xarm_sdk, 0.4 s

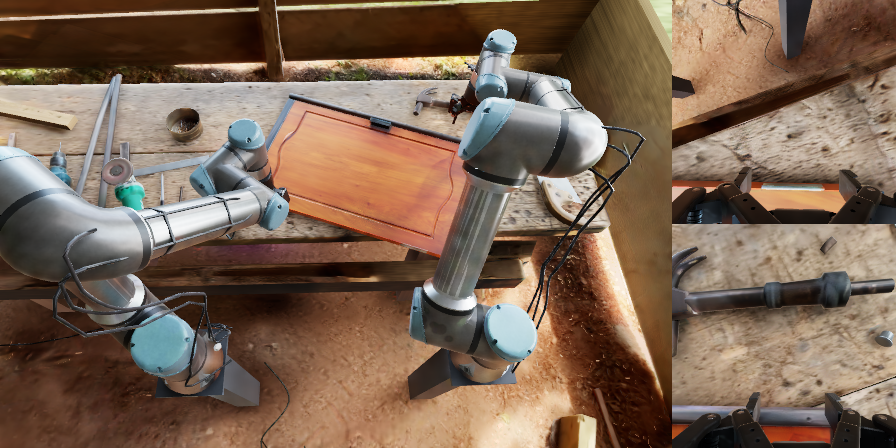R 705 -443 67, 1 1 -100, -36 -93 -1, 66. L 417 189 66, 1 -1 -100, 36 93 0, 88. Camera -194 25 1074, 47 -3 -88, -4 -100 1
right.set_servo_cartesian([705.0, -442.6, 66.9, -179.6, -0.3, -20.9])
right.set_gripper_position(642)
left.set_servo_cartesian([416.5, 189.0, 66.1, -179.8, 0.5, 158.7])
left.set_gripper_position(850)

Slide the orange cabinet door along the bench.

right.set_servo_cartesian([706.1, -439.3, 42.7, -179.7, 0.0, -20.5])
right.set_gripper_position(636)
left.set_servo_cartesian([418.2, 188.7, 42.6, -179.8, 0.5, 159.2])
left.set_gripper_position(637)
